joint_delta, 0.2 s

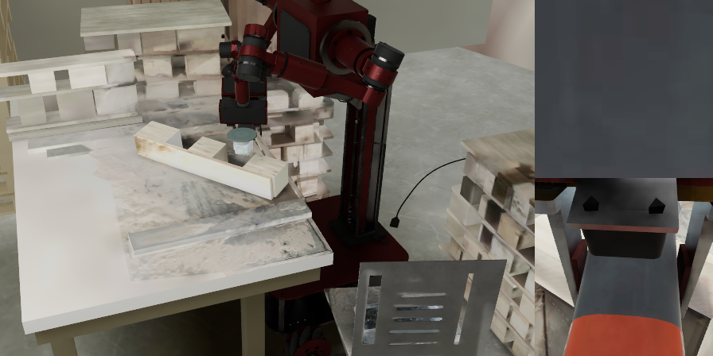R joints 119 -76 -119 -131 51 84 -5, 263 -32 210, 34 79 -51, 92 -40 -1, 92. L joints -24 98 33 -112 -106 34 10, 275 6 150, -12 -23 -97, -90 44 0, 59. Camera 1002 1906 1270, -33 -78 -54, -92 39 0

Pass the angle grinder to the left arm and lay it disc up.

R503499505495505509505500 L496497497502502498499459
